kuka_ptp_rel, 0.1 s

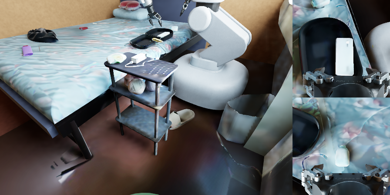R joints -78 -14 5 119 87 -20 7, 350 -360 149, 37 17 -91, 41 -91 0, 103. L joints 157 57 -95 -91 -43 24 44, 379 0 113, -21 -40 -89, -96 25 11, 103. Camera -347 1148 407, 47 -63 -61, -81 -59 -2

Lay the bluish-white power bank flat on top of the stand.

R: GRIP(103.4)
L: GRIP(103.2)
